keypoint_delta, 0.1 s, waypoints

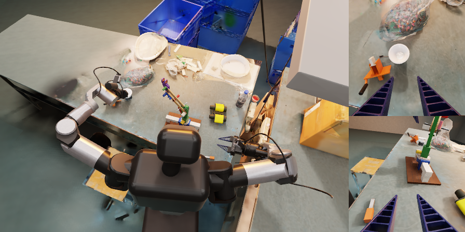R 297 1117 437, -90 26 35, 31 -18 93, 38. L -330 1020 740, 8 77 63, 98 4 -17, 46. Camera 1221, 1 87 49, 100 -1 0

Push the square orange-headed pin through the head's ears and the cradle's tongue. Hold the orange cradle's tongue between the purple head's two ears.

R509516470502500502499502494 L471522506504500501495500502
